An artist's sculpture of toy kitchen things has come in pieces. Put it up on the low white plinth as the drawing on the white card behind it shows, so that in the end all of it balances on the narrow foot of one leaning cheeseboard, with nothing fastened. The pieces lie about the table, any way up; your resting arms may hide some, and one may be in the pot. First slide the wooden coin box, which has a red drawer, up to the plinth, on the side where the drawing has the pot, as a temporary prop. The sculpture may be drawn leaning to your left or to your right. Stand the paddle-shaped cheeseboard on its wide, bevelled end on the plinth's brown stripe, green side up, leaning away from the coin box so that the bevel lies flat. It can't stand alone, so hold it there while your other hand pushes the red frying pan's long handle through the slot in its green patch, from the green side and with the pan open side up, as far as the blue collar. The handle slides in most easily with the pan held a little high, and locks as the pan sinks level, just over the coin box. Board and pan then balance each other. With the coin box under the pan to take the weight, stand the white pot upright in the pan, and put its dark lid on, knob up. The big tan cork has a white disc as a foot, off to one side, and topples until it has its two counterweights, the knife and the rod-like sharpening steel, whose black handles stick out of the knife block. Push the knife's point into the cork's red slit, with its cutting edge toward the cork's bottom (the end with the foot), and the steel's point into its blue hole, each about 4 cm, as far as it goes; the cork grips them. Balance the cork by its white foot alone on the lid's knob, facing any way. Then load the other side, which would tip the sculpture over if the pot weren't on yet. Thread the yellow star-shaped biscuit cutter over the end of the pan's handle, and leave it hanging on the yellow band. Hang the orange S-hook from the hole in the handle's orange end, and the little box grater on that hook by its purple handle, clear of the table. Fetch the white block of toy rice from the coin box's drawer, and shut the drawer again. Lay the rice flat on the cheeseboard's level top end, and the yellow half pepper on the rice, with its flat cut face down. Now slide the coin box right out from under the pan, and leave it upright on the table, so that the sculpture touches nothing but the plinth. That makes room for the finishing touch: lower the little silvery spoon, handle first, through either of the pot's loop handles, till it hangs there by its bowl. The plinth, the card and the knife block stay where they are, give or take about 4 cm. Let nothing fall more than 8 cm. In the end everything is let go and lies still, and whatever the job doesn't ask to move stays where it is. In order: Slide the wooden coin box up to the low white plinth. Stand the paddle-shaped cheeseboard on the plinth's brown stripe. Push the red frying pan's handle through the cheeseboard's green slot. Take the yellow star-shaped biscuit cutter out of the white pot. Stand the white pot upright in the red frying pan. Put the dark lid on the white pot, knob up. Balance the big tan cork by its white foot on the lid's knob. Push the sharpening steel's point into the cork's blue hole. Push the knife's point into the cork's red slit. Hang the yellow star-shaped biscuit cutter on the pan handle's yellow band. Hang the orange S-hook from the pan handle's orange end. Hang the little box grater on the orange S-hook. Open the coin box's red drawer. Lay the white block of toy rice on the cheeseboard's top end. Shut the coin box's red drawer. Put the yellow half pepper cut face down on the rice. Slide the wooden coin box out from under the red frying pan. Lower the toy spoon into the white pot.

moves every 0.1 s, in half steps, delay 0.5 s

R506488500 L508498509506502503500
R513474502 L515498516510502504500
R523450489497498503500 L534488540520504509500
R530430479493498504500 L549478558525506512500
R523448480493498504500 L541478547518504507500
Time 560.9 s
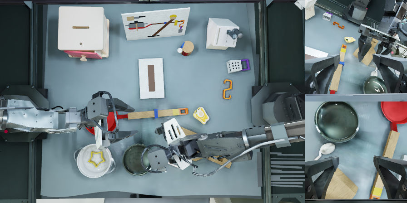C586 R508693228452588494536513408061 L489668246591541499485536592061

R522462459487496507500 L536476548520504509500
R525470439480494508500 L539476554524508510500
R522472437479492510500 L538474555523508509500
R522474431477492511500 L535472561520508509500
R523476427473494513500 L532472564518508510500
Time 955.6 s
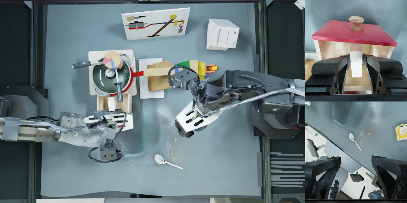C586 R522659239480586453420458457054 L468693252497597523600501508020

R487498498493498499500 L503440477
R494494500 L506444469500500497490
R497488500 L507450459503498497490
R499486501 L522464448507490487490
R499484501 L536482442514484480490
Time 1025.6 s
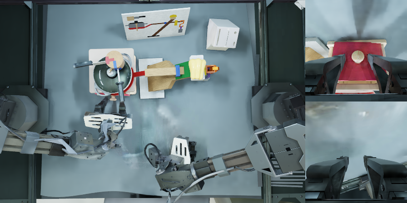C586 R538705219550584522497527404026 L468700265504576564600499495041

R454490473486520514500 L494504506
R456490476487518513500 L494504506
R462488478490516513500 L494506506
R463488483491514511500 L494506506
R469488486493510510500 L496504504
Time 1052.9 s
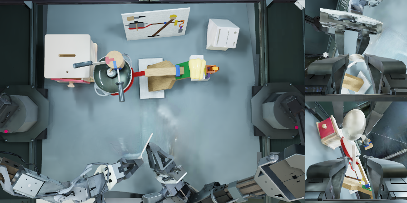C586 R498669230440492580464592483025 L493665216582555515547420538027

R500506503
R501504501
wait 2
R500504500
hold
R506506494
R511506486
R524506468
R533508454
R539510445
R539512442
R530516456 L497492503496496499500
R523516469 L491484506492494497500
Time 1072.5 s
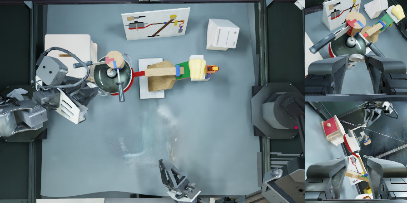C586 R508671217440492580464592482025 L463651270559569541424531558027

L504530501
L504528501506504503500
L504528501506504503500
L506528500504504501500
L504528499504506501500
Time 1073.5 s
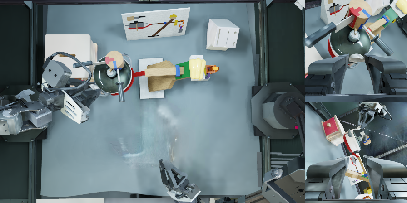C586 R508671217440492580464592482025 L463659270562568540426533559027

L503522497507504501500
L503520497510504501500
L503520494510506501500
L503520494508506503500
L504518496506506503500
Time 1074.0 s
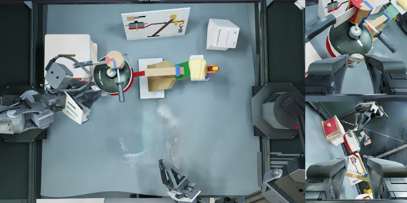C586 R508671217440492580464592482025 L463663270564566540427534560027

L504516496506506503500
L504514496506506503500
L503512497506504506500
L503510497506504506500
L503510497504504504500
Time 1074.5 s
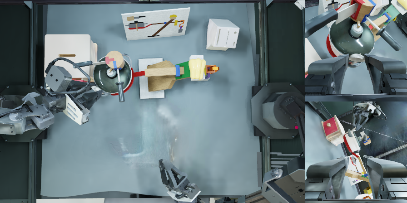C586 R508671217440492580464592483025 L462665270565563541428534561027

L504510496504504504500
L503512497503504506500
L503510497503504506500
L503510497503504506500
L503508497506504506500
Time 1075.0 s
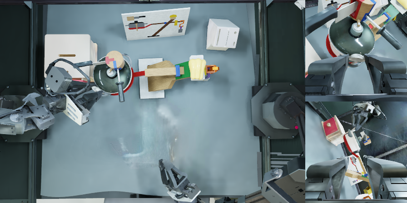C586 R508671217440492580464592483025 L462665270566563542429534562027

L504508499504504504500
L504508499504504504500
L504508496504504504500
L504508499504504504500
L504510499506504506500
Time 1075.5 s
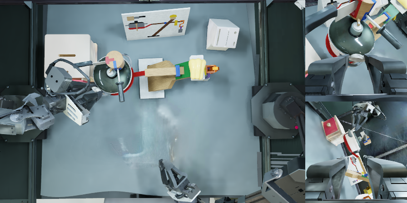C586 R508671217440492580464592483025 L462666269566563542429534561027

L503508500504504504500
L503510497503504506500
L503510497503504506500
L501510499506502506500
L503510500506504506500
L503510500506504506500
L504510499503504506500
L504510499503504506500
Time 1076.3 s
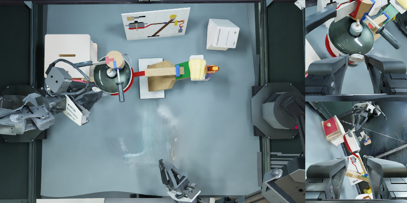C586 R508671217440492580464592483025 L462665269566563541429534562027

L504510499504504504500
L503510500506502506500
L503510500506502506500
L503510500504504507500
L504510499503504506500
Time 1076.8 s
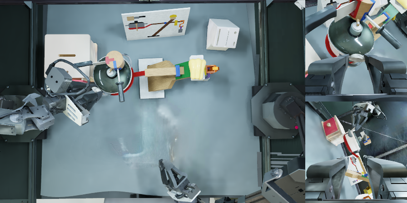C586 R508671217440492580464592483025 L462665269566563541429534562027

L504508499504504504500
L504508499504504504500
L504510499504504504500
L503510500504502504519
L503510500504502504519
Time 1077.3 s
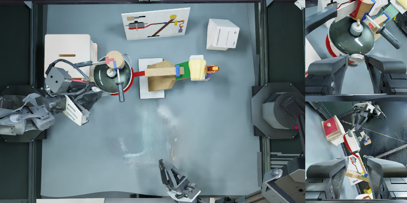C586 R508671217440492580464592483025 L462666269566563541429534562027

L503510500503502506512
L503510500504504507500
L501510499503504506500
L503508500504504504500
L503508500504504504500
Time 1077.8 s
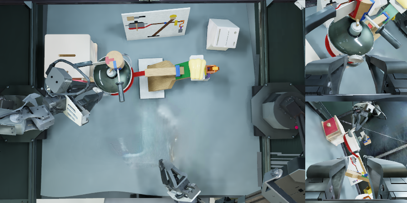C586 R508671217440492580464592483025 L463665269566562541429534562043

L503510500506502506500
L503508500506502506500
L503510500504504507500
L506510497504504504500
L504508499504504504500
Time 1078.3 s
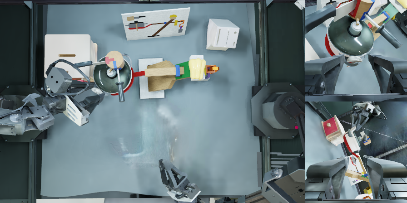C586 R508671217440492580464592483025 L462665269566563541429534562044

L504508499504504504500
L504508499503504506500
L504510499503504506500
L504508499504502504500
L503510500504502504500
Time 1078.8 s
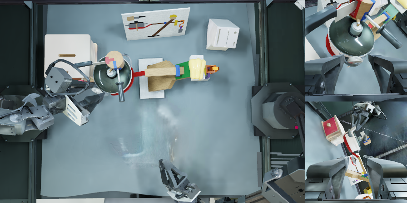C586 R508671217440492580464592483025 L462665269566563541429534562044

L504508501504504504500
L504510499506504506500
L503510500504504507500
L503512500504502507500
L503510500504502504500
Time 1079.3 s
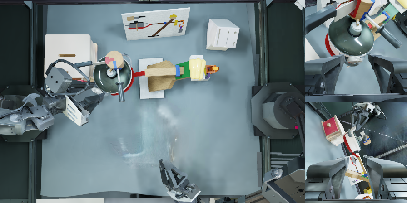C586 R508671217440492580464592483025 L462665269566563541429534562044

L503508500504502504500
L503510500504504504500
L504510499504504507500
L501508499504504507500
L500506497506502506500
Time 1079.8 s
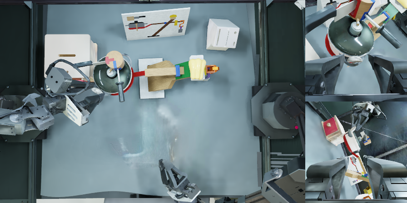C586 R508671217440492580464592483025 L462665269566563541429534562044

L494498494504502504500
L492492489504504504500
L489488486504504504500
L487486484504504504500
L483478474503504503500
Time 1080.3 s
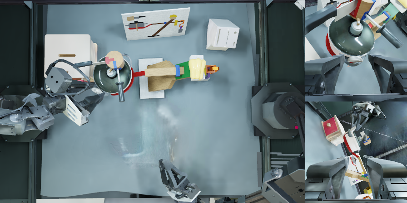C586 R508671217440492580464592483025 L462666269566563542429533562044

L479474470504504504500
L475466460504506504500
L472460457
L473464459
L479468464
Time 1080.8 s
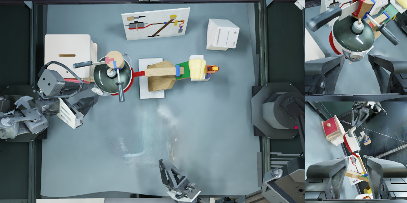C586 R508671217440492580464592483025 L457662266565563542428533561044

L490478476
L499486484
L504494493
L506496494
L509496494
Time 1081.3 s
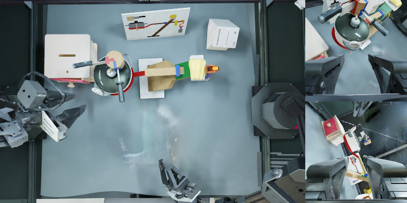C586 R508671217440492580464592483025 L450655259565564541429533562044

L509496494
L509496494
L509496492
L509496494
L509496494
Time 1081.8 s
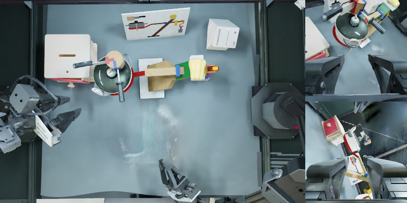C586 R508671217440492580464592483025 L449654258565564541429533562044

L510496493
L509498494
L509498494
L510496493
L509496494
L510496496
L510498496
L509498494
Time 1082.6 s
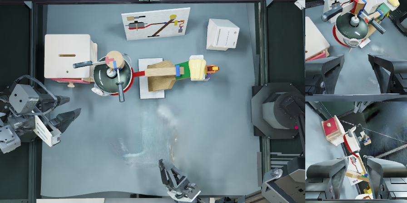C586 R508671217440492580464592483025 L449654258565564541429533562044

L509498494
L510496493
L510496496
L510498496
L510496493
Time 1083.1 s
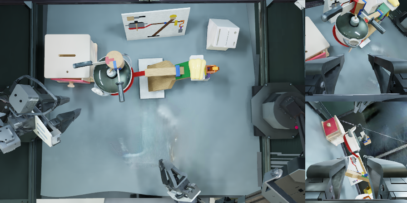C586 R508671217440492580464592483025 L449654258565564541429533562044

L509498494
L509498494
L510498496
L509498494
